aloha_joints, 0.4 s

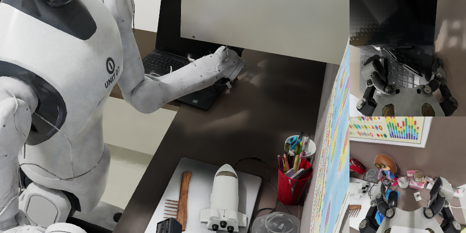R joints -85 -76 122 -127 -50 -27 60, 459 -347 276, 94 25 -25, 25 -97 1, 120. L joints 65 -94 -142 -85 137 26 -67, 230 667 32, -25 73 -64, 89 -9 -45, 120. Camera 536 -710 967, -26 72 -64, 94 34 0
[1.133, -1.638, -2.475, -1.492, 2.389, 0.454, -1.171, 1.00, -1.492, -1.335, 2.122, -2.225, -0.865, -0.464, 1.053, 1.00]

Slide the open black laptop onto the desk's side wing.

[1.145, -1.625, -2.545, -1.510, 2.392, 0.435, -1.160, 1.00, -1.492, -1.335, 2.122, -2.225, -0.865, -0.464, 1.053, 1.00]
